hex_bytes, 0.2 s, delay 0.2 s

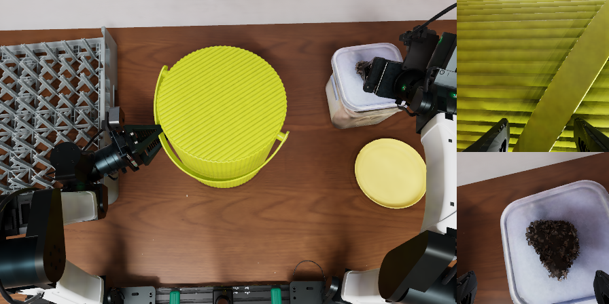R 323 638 389, -9 70 71, 98 20 -7, 79. L -148 702 277, 88 0 48, -1 -100 3, 45. Camera 885, 0 95 32, 100 0 0

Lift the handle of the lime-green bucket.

7F47637608928AA9111F679D8C67AD7E083D8197F9
